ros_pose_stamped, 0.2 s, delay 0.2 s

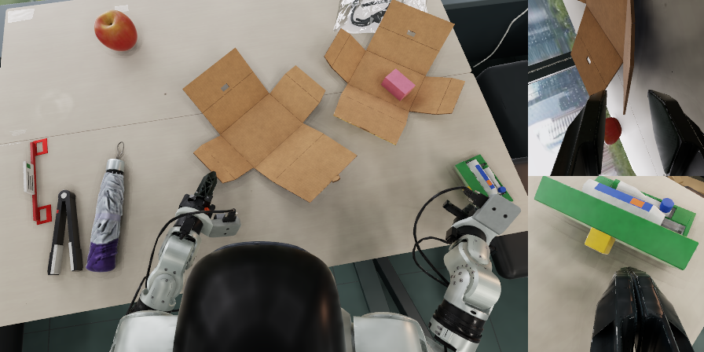R 217 -418 35, 65 -50 -58, -60 -80 2, 0. L 268 112 52, 89 -24 -39, -31 32 -90, 30. Camera 76 3 671, 31 0 -95, 0 -100 0
right_pose: {position: {x: 0.2170, y: -0.4178, z: 0.0348}, orientation: {x: 0.844, y: -0.277, z: 0.433, w: 0.154}}
right_gripper: {position: 0.0000}
left_pose: {position: {x: 0.2675, y: 0.1120, z: 0.0520}, orientation: {x: -0.429, y: 0.716, z: -0.397, w: 0.382}}
left_gripper: {position: 0.0299}

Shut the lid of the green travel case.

right_pose: {position: {x: 0.2126, y: -0.4137, z: 0.0393}, orientation: {x: 0.838, y: -0.285, z: 0.436, w: 0.164}}
left_pose: {position: {x: 0.2741, y: 0.1100, z: 0.0485}, orientation: {x: -0.429, y: 0.719, z: -0.393, w: 0.381}}
left_gripper: {position: 0.0301}
